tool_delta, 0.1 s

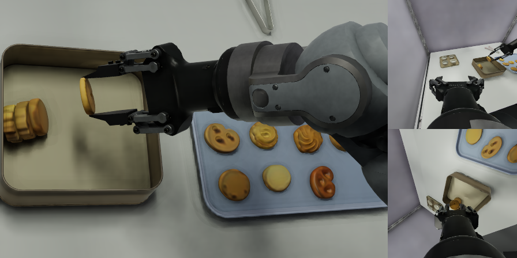R 104 604 308, -61 77 19, 35 48 -81, 40. L -185 530 121, 4 59 81, 100 3 -8, 102. Camera 702, 31 86 40, 94 -34 0

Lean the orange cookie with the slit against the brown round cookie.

R495504518503496508497
